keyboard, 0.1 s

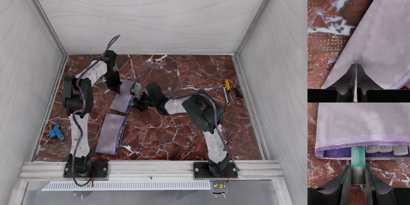R -95 914 520, -82 47 32, 36 -1 93, 18. L -193 906 606, 15 97 17, 97 -18 18, 0. Camera 941, 1 86 50, 100 -1 0

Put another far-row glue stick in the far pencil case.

R> a1 r2 s1 q1 x12
